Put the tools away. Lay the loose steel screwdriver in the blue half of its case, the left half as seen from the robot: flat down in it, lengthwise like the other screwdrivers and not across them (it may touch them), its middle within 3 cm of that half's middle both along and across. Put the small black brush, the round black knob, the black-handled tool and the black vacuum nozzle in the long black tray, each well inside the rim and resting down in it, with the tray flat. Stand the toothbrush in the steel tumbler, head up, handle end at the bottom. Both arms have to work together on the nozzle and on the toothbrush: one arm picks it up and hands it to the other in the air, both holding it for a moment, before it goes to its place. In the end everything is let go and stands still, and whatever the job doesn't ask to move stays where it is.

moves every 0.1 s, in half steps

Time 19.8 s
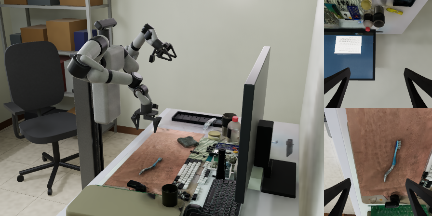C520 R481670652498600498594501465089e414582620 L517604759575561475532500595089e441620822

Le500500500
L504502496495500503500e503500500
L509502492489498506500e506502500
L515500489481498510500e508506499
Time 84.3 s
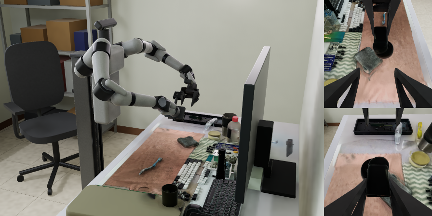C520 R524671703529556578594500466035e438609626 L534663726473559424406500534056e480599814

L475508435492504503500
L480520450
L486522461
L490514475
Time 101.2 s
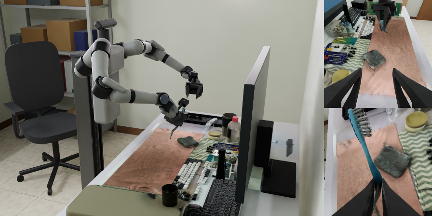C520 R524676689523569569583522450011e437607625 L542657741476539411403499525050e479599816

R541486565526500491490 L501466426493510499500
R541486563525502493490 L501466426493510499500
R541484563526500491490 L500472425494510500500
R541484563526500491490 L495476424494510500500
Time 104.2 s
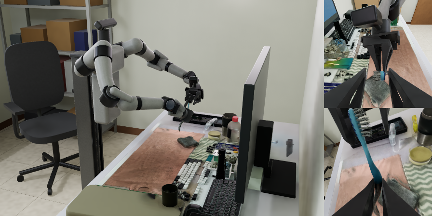C520 R534672705528550582585527455011e443618631 L538655710469534411406500533027e484613808

L500502500500500500464
L501500501500500500483
L501500501500500500484
L501500501500500500484
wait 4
R500500500500500500535
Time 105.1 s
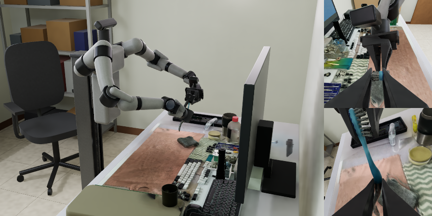C520 R534672705528550582585527455015e443618631 L538655710469534411406500533016e484613808

R500500500500500500535
R500500500500500500527
R500500500500500500507
hold
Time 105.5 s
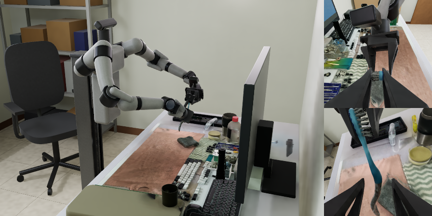C520 R534672705528550582585527455044e443618630 L538655710469534411406500533016e484613808

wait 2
R498494490
R493488481
R488476463
R487468451
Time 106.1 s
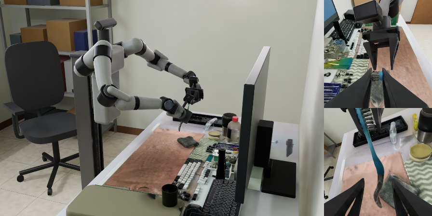C520 R532671702527550582585529455044e441617629 L538655710469534411406500533016e484613808

R489464443 L503488505
R489464445 L505476512
R488464447 L509460524
R487464448 L513444530501498499490
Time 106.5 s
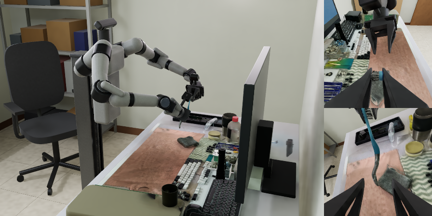C520 R528664690527550582585529455044e435610624 L539650712469534411405500532016e484609809

R487462446 L525442535503492500490
R485462447 L531450538506488500490
R494476468 L539462540509480502490
R501490487 L546464538509474502490
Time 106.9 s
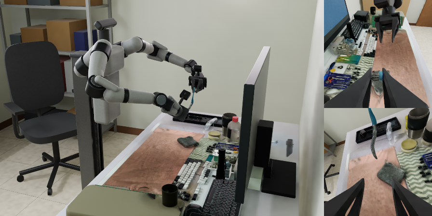C520 R526660682528551582584528454044e430604621 L546640720478537410403497522016e483599813

R500494503 L555470538510470501490
R502494504 L559474536513468501490
R502494504 L560480534511466502490
R500494503 L562482533511464502490
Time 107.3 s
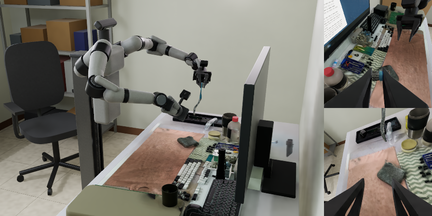C520 R526659682527550582584528454044e430604621 L557636727498544410400494499016e481592814

R501494501 L563488534513462501490
R501496501 L563488534513462501490
L564490533511462502490
L566490531511462502490
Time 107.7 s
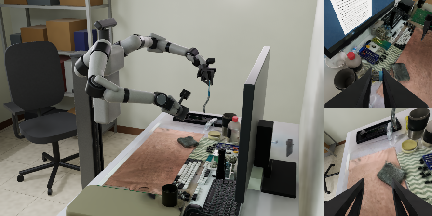C520 R526659682527550582585528455044e430604621 L569635734520552417404494472016e482589814

L567490527511462502490
L565488523511464502490
L566490519510464501490
L567490514510464501490
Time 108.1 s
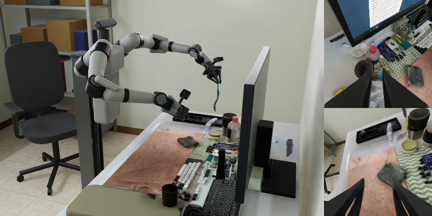C520 R526659682527550582585528455044e430604621 L582634739539560430415495448016e485591810

L563494507509466502490
L555494501507472501490
L545494500506478500490
L524496500503488500490
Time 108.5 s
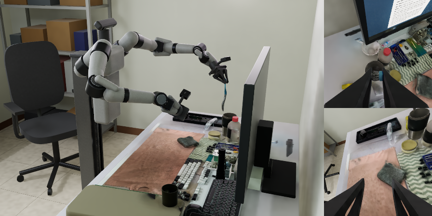C520 R526659682527550582585528455044e430604621 L591634739549564440425497434016e491594805

L521498500503488500490
L526500504506486500490
L526498501506488500490
L520498502503490500490
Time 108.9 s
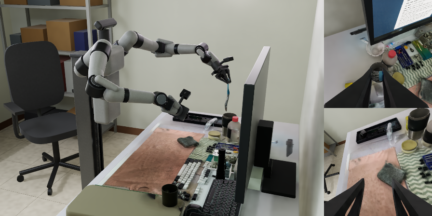C520 R526659682527550582585528455044e430604621 L596634739553565446430498429016e493596801

L517500502503492500490
L513502503503492500490
L513500503503492500490
L513500503501492501490
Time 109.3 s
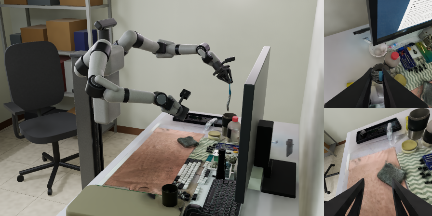C520 R526659682527550582585528455044e430604621 L598634739555566449433499426016e495596799

L514500505501492501490
L513500503503494500490
L507498504
L504498504
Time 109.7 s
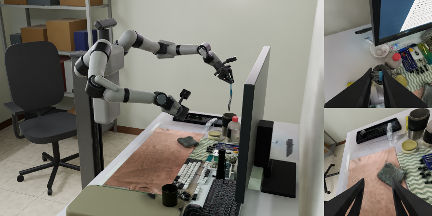C520 R526659682527550582585528455044e430604621 L599634739556567451435499424016e496597797

L503500505
L502500504
L502502504
L502502504
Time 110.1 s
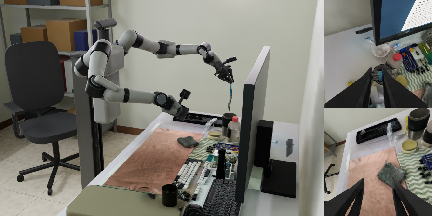C520 R526659682527550582585528455044e430604621 L599634739557567452435500424016e496597797

hold
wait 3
L500512503
L502526504
L502550507
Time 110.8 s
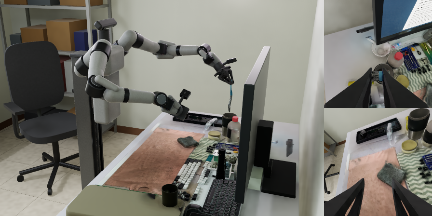C520 R526659682527550582585528455044e430604621 L600636740557567453436500423016e496598797

L502564504
L497572500
L496574496
L495574493
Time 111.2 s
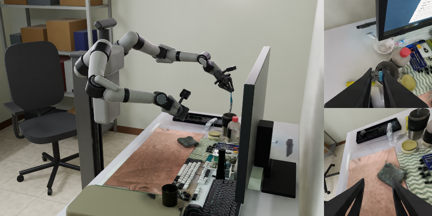C520 R526659682527550582585528455044e430604621 L601649742558567453437501423016e495603797

L495572493
L492546491
L492542491
L498538493
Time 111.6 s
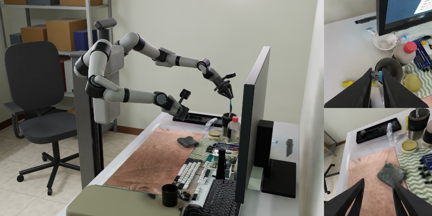C520 R526659682527550582585528455044e430604621 L601658742559567454437501422016e495608796

L495542493
L491534492
L494526489
L495522490
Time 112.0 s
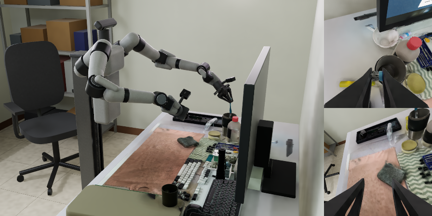C520 R526659682527550582585528455044e430604621 L601664742558567454437501422016e495610795

L495522490
L494524492
L494522492
L492520491
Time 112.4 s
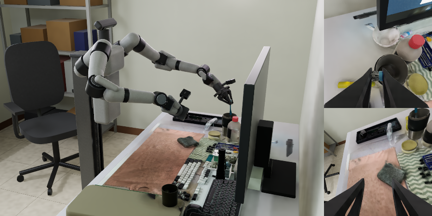C520 R526659682527550582585528455044e430604621 L601667742558567454437501422016e495612794

L494522492
L494522492
L492516491
L492508491
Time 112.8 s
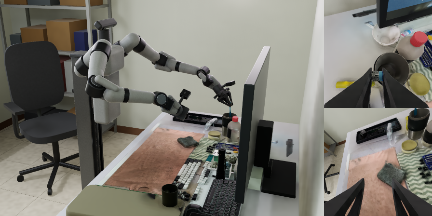C520 R526659682527550582585528455044e430604621 L601669742558567454437501422016e495613793

L494504492
L494504492
L494504492
L495502490
L495502493
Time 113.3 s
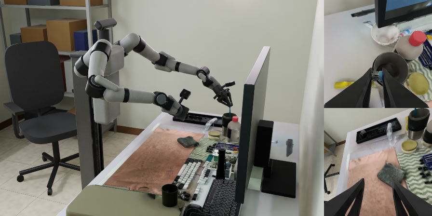C520 R526659682527550582585528455044e430604621 L601670741558567453436500423016e495613793

hold
hold
hold
L500500500499498499534
L500500500499498499534
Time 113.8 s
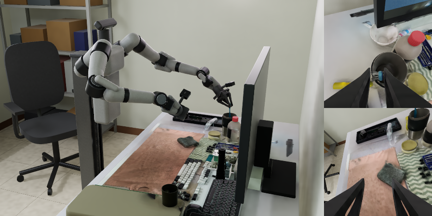C520 R526659682527550582585528455044e430604621 L600670741557567452436500423031e495613793

L500500500500500500528
L504494501501498499509
L503496503
L503496503
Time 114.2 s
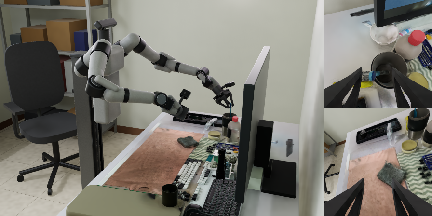C520 R526659682527550582585528455044e430604621 L600670741557567453436500423049e495613794

hold
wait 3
L492490506
L484482512
L472472529
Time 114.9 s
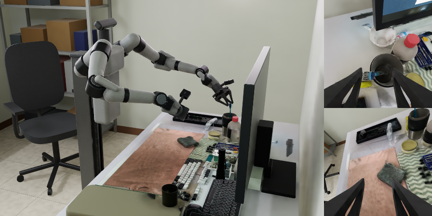C520 R526659682527550582585528455044e430604621 L598666741558565452436500423049e494611797

L461468541
L460464545
L463460548
L464456543
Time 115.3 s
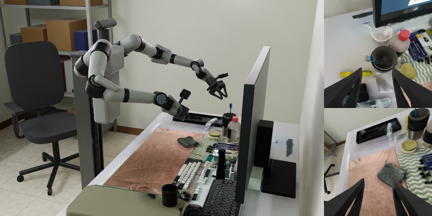C520 R526659682527550582585528455044e430604621 L590657747557566452436499423049e488603806

L466454542
L467452540
L469450542
L483470528
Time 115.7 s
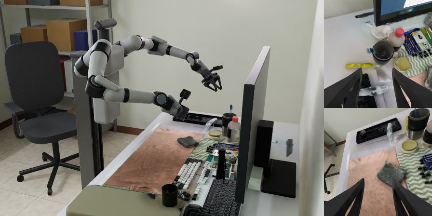C520 R526659682527550582585528455044e430604621 L583648754557567452436500423049e482593813

L497492516
L500502503
hold
hold
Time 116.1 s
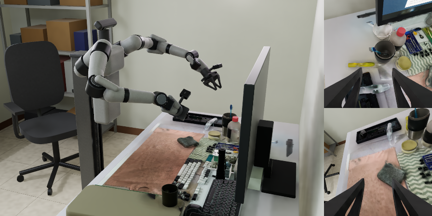C520 R526659682527550582585528455044e430604621 L583647755558567453437500423049e482591814

hold
hold
hold
hold
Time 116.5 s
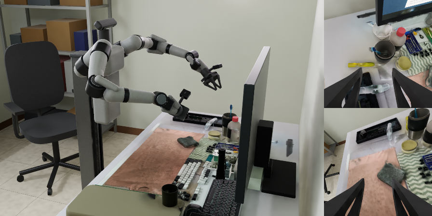C520 R526659682527550582585528455044e430604621 L583647755558567453437500423049e482591814

hold
hold
hold
hold
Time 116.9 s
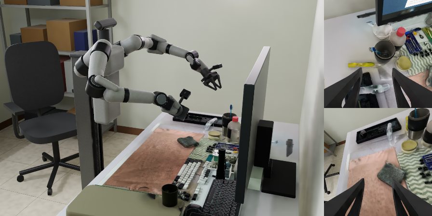C520 R526659682527550582585528455044e430604621 L583647755558567453437500423049e482591814

done
